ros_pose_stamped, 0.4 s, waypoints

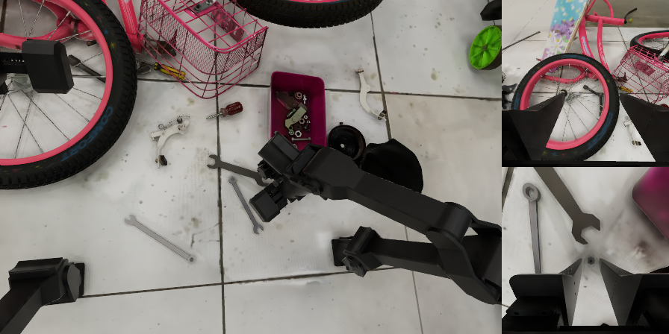R 158 -152 19, 1 1 -100, 56 -83 0, 27. L 346 307 272, 75 -1 -67, -1 -100 1, 86. Camera 74 75 702, 20 -22 -95, -8 -97 21
right_pose: {position: {x: 0.1578, y: -0.1516, z: 0.0194}, orientation: {x: -0.957, y: -0.291, z: -0.004, w: 0.002}}
right_gripper: {position: 0.0266}
left_pose: {position: {x: 0.3459, y: 0.3071, z: 0.2715}, orientation: {x: 0.913, y: -0.005, z: 0.408, w: 0.005}}
left_gripper: {position: 0.0860}

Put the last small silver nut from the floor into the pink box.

right_pose: {position: {x: 0.1554, y: -0.1531, z: 0.0108}, orientation: {x: -0.958, y: -0.287, z: 0.001, w: 0.000}}
right_gripper: {position: 0.0000}
left_pose: {position: {x: 0.3459, y: 0.3077, z: 0.2722}, orientation: {x: 0.912, y: -0.004, z: 0.409, w: 0.005}}
